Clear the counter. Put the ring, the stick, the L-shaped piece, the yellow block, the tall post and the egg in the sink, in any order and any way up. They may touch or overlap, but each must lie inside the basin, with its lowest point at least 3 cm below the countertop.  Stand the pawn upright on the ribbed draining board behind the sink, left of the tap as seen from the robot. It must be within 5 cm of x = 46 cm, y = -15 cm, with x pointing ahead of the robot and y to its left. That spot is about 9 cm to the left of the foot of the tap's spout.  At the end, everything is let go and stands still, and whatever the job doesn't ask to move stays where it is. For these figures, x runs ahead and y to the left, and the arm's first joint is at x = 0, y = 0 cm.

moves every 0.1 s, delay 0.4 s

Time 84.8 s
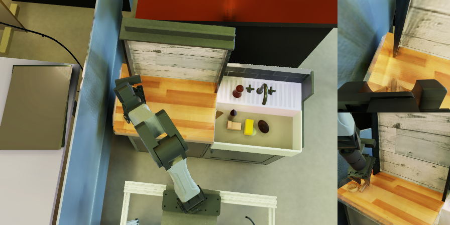C574 R471831353488582556598501521039

hold
hold
R501502498
R501502498
R502502498
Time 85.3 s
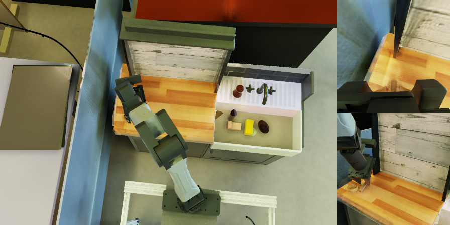C574 R470831354486582556598502522039

R501501498
hold
hold
hold
hold
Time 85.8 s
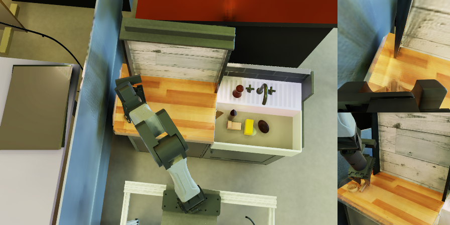C574 R470832354485582556597502522039

R500499500500500500462
R500498500500500500462
R502484495499500499476
R503470491497500498492
R502463492499500499492
R499458499502500501492
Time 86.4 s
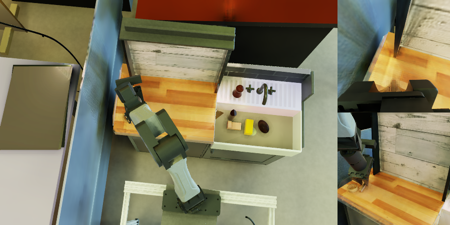C574 R470832353486582555597502522016

R497467504504500502492
R497479504503500502492
R497486503
R497487502
R497487502
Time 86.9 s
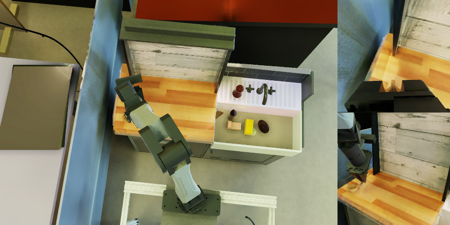C574 R472825351486583554597501522009

R497487502
R497488503
R497490504
R498493504
R498497502
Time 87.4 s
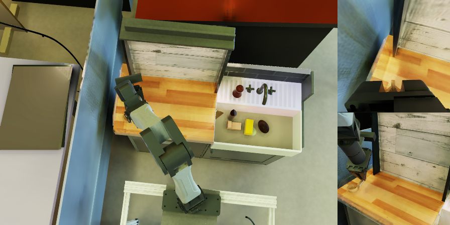C574 R472824351486583554597502522009

R499498501
hold
hold
R510499498
R520499495503499501492
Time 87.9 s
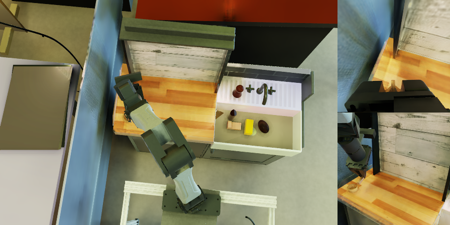C574 R471821352485582555597502522009

R541501485503498501492
R558504477502498500492
R571506475501497499492
R573505478502496498492
R574505483503495498492
R575506485502494498492
R576509485500494498492
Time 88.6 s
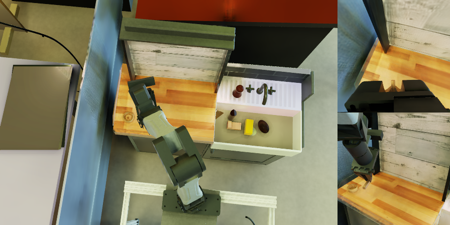C574 R485820346486581556598503521009

R575512482497493499492
R574513485497493499492
R573514487496493500492
R571515488496493500492
R571514490496494501492
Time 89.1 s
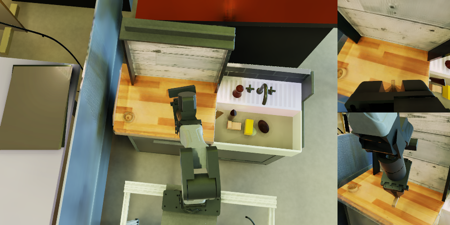C574 R520820340490581557599502516009

R570513489497494502492
R569514488496495503492
R568515487496495503492
R566516487496496504492
R565518486496496505492
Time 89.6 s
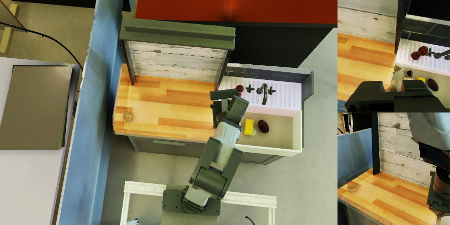C574 R555821337493582557599501511009

R564520487496497505492
R564530490497498504492
R562539493498499504492
R550554502500499501492
R540564509503499497492
